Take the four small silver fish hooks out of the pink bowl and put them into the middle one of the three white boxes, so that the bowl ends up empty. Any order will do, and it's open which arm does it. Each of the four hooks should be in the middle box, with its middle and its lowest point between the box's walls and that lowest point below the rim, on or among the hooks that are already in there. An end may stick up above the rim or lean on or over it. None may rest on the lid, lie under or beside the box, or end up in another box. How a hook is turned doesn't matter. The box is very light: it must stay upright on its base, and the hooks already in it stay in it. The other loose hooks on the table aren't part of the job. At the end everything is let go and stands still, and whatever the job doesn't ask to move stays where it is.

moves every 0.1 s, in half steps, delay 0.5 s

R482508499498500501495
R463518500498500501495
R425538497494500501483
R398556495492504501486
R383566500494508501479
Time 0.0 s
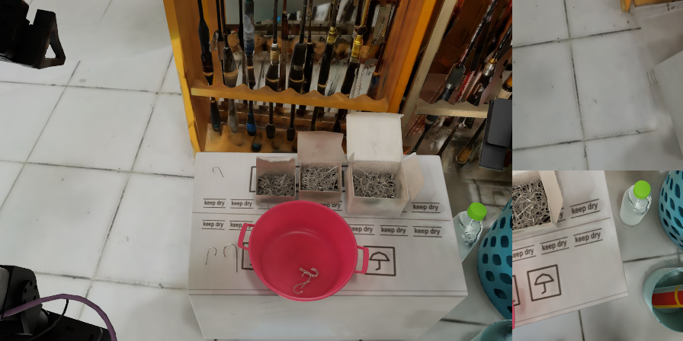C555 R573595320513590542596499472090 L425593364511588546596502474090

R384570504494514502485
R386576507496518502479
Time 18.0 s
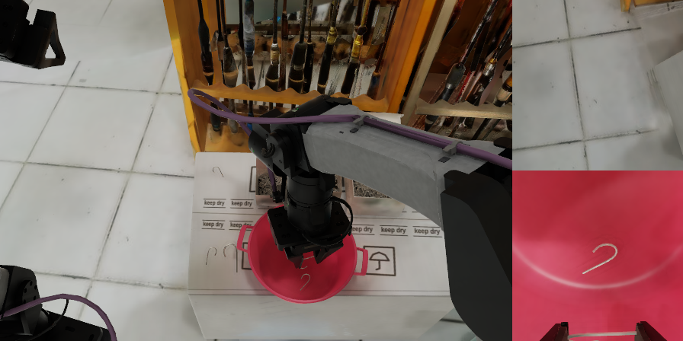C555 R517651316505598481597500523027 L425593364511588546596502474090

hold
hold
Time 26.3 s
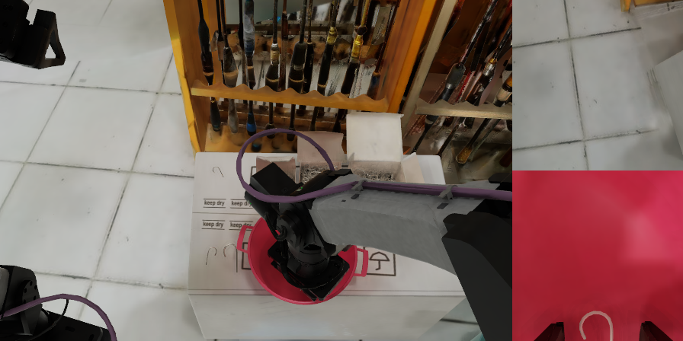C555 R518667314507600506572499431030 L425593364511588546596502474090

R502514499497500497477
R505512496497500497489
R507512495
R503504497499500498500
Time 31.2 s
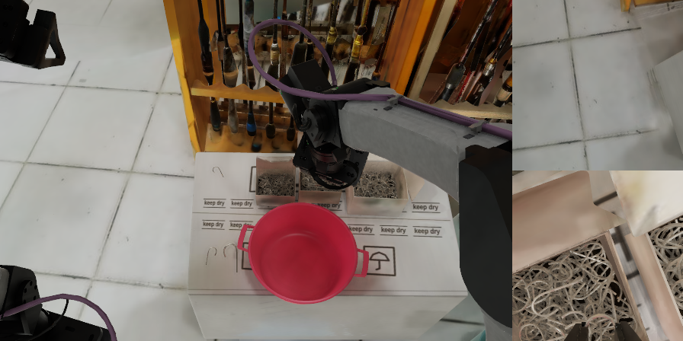C555 R531653357520591536590497458010 L425593364511588546596502474090

R504522500499500498510
R506520499499500498507
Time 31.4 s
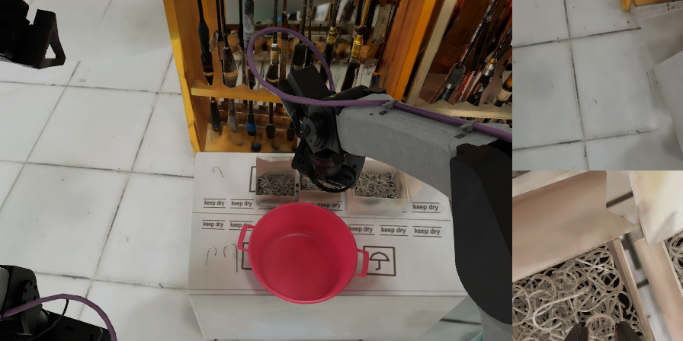C555 R531654359519591538591499458010 L425593364511588546596502474090

R504516500
R503506501
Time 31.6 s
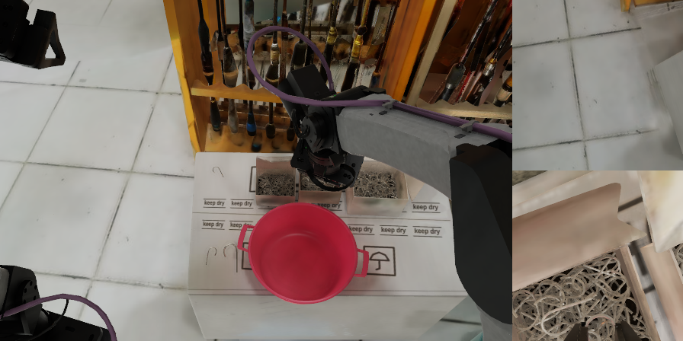C555 R530653359518590539591499458010 L425593364511588546596502474090

hold
hold
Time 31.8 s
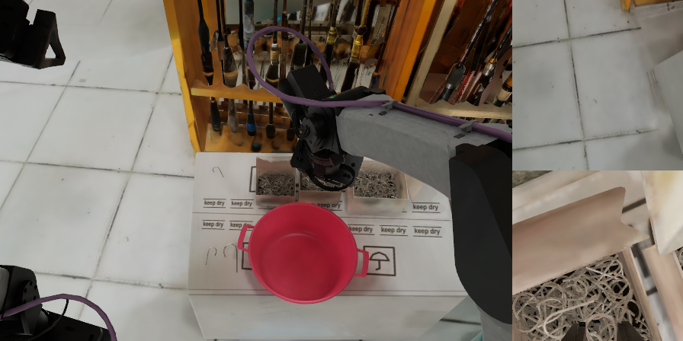C555 R531655359519590539591499459019 L425593364511588546596502474090

R499484498
R498472496
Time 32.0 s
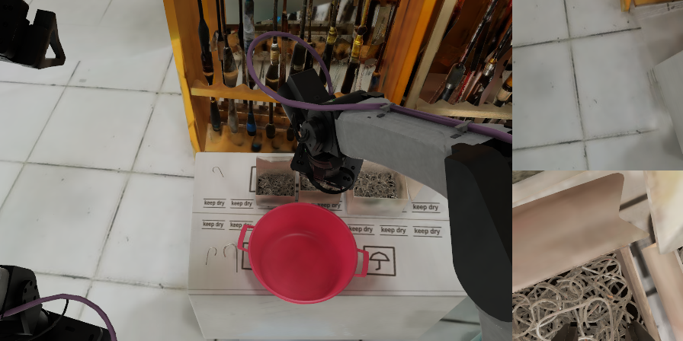C555 R531656359519590538591498459019 L425593364511588546596502474090

R493442483500500500508
R488412472500500500508
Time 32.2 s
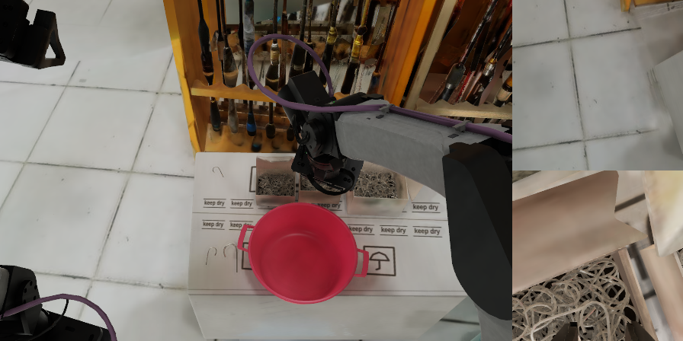C555 R531656359519590539591499458019 L425593364511588546596502474090

R478394457503500503522
R468384444506500504518
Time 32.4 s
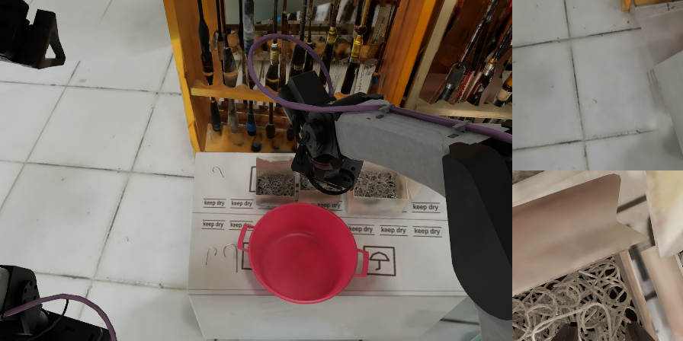C555 R531656359519590539591499458019 L425593364511588546596502474090

R470406445506502504511
R479434450503504503500
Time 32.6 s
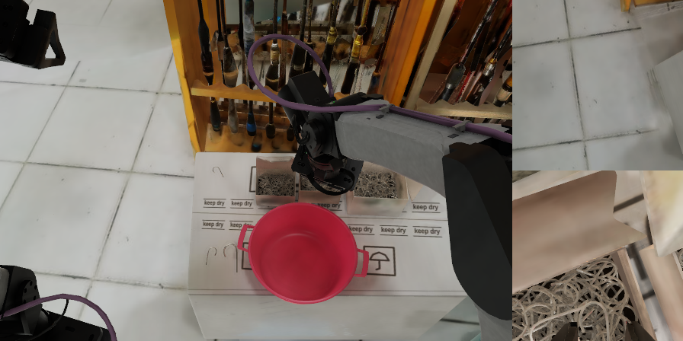C555 R532656358520591537591497458022 L425593364511588546596502474090

R493460468502506504500
R498472479501506502500
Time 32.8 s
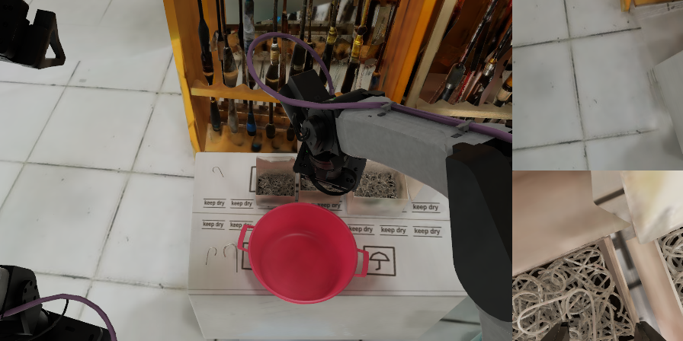C555 R532652356521591536591495459035 L425593364511588546596502474090

R498474486
R499472487
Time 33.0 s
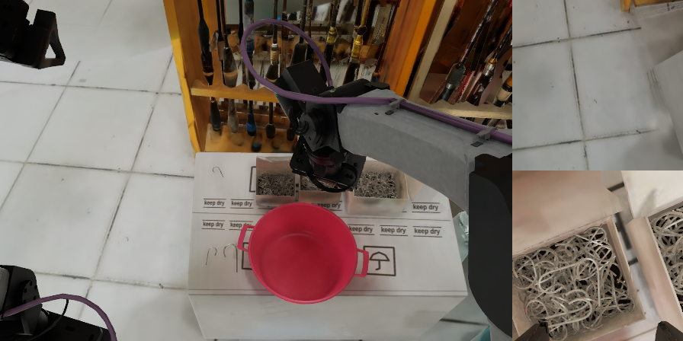C555 R528644352519590538592497460045 L425593364511588546596502474090

R495472489
R495472489
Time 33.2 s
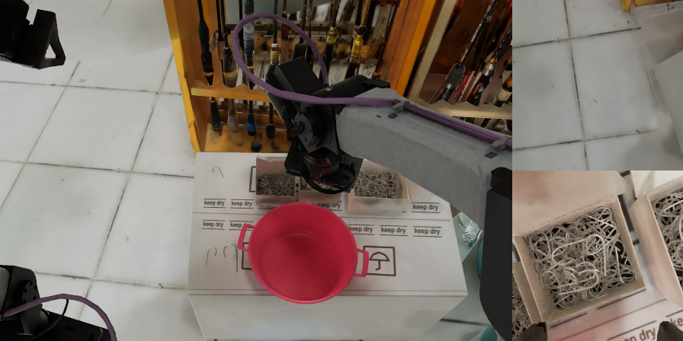C555 R527643350520590538592497460045 L425593364511588546596502474090

R495474493504502505500
R497480497
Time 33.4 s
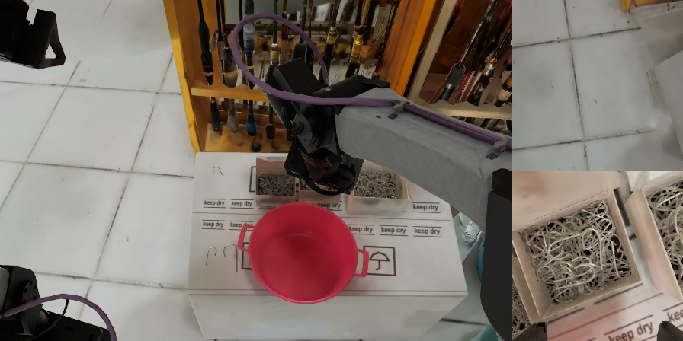C555 R528643350520591537591496459045 L425593364511588546596502474090

R499490498
hold
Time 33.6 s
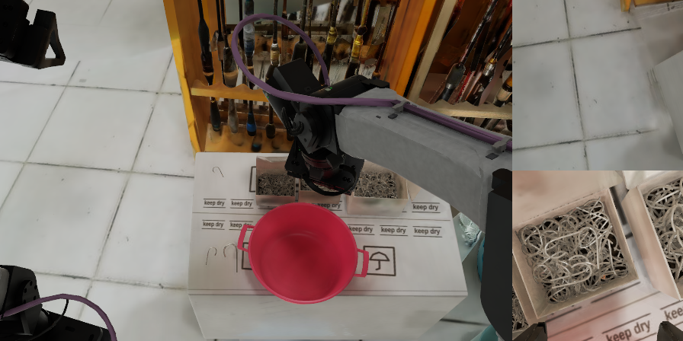C555 R528643349521591537591496459045 L425593364511588546596502474090

hold
hold
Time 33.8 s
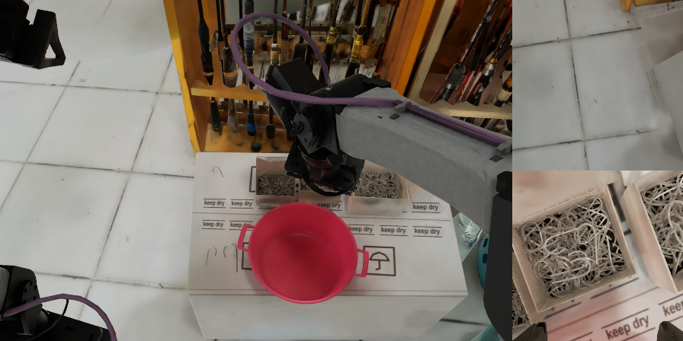C555 R527641349520590538591497458045 L425593364511588546596502474090

hold
hold
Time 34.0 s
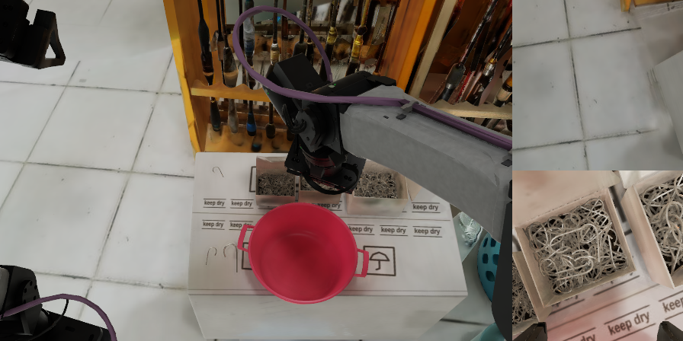C555 R527639348520590538591498458045 L425593364511588546596502474090

hold
hold
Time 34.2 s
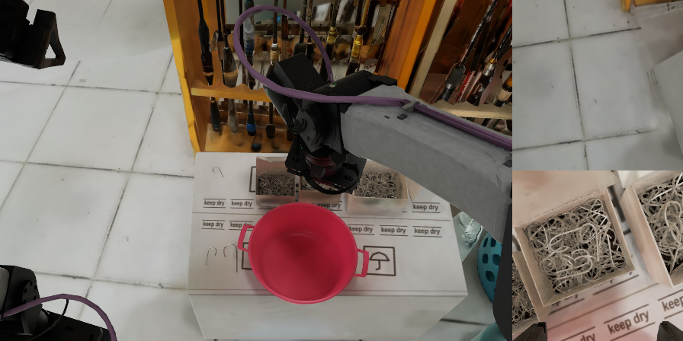C555 R527639348520590538591498458045 L425593364511588546596502474090

hold
hold
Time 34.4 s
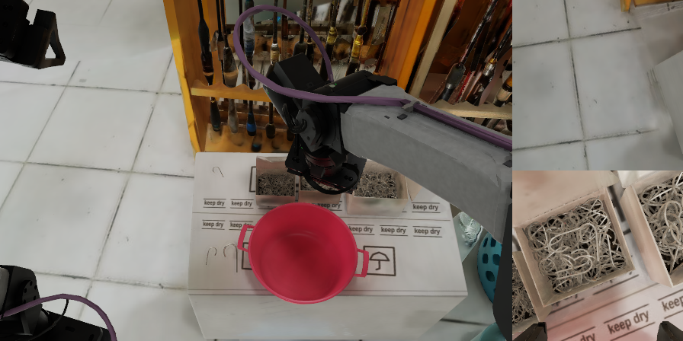C555 R527639348520590538591498458045 L425593364511588546596502474090

hold
hold
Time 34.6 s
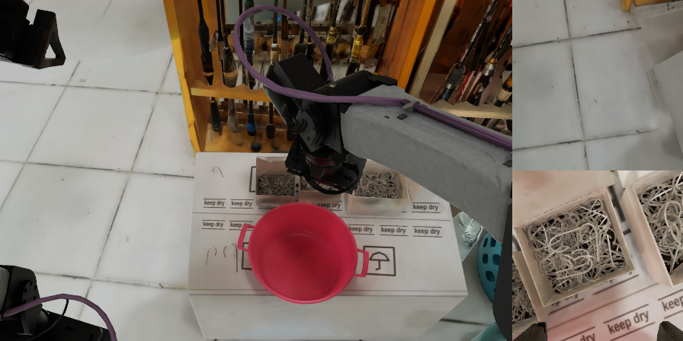C555 R527639348520590538591498458045 L425593364511588546596502474090

hold
hold
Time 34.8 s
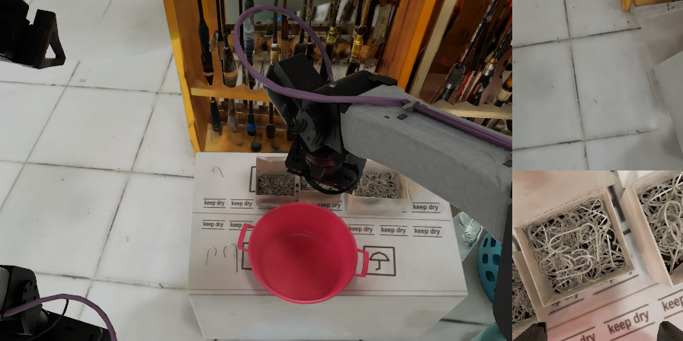C555 R527639348520590538591498458045 L425593364511588546596502474090

hold
hold
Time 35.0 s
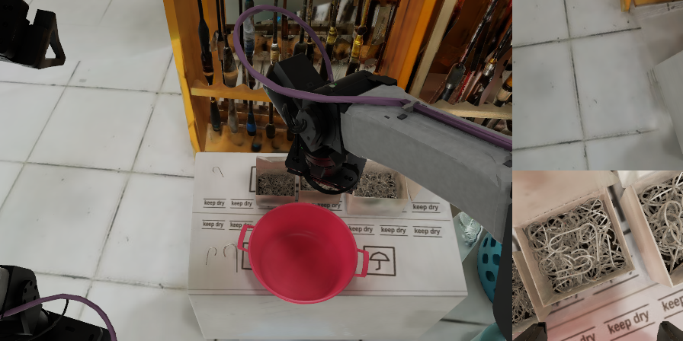C555 R527639348520590538591498458045 L425593364511588546596502474090

done
